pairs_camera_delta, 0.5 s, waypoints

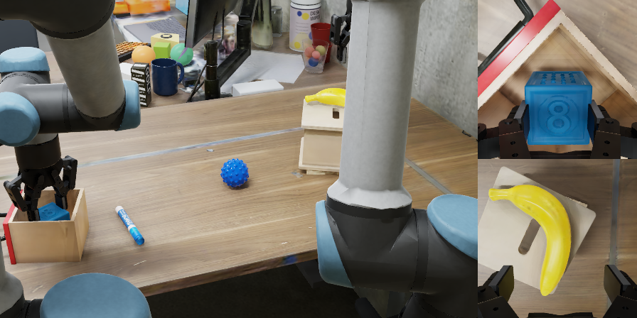R 261 -223 1368, 0 88 48, 95 -15 29, 75. L -348 95 1152, -1 87 48, 66 -36 66, 45. Camera 714, 0 -88 -48

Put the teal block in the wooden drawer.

R: position x=+0 y=+0 z=+0 rotation rx=-0.1 ry=+0.0 rz=+0.0 grip=+1 | L: position x=+1 y=+8 z=+5 rotation rx=-0.2 ry=+0.2 rz=+0.1 grip=-11
